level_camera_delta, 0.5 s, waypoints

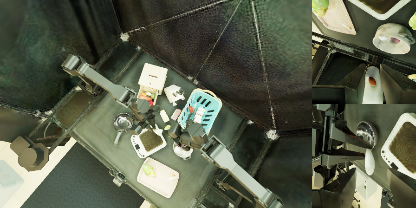R 61 738 55, -74 61 27, 49 77 -39, 33. L -15 791 81, 50 60 -62, 56 32 76, 13. Camera 971, 0 96 26, 100 0 0

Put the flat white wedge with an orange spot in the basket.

R466525509504499501501 L500500499500500501487
